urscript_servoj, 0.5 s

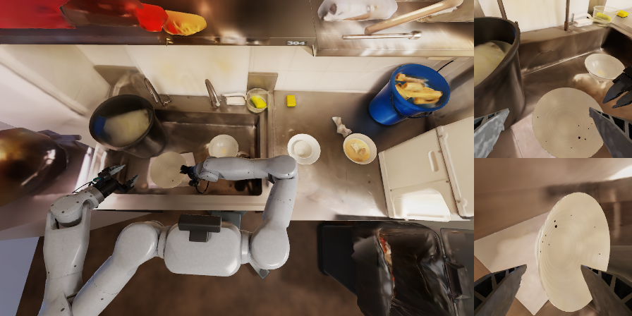R joints -14 -71 -15 -104 -9 7 31, 288 193 164, 3 68 -73, 21 71 67, 55. L joints -2 54 6 -127 -62 23 -46, 254 393 332, 74 -33 -58, -41 -91 0, 83. Camera 89 -96 1140, 30 2 -95, 6 -100 0
servoj([-0.2435, -1.2389, -0.2597, -1.8162, -0.1497, 0.1251, 0.5432]) # right
rq_move(85) # right
servoj([-0.0289, 0.9395, 0.0994, -2.2252, -1.0753, 0.4083, -0.7959]) # left
rq_move(0) # left

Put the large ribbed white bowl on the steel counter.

servoj([-0.3002, -1.2973, -0.2935, -1.7273, -0.1856, 0.1154, 0.4957]) # right
rq_move(188) # right
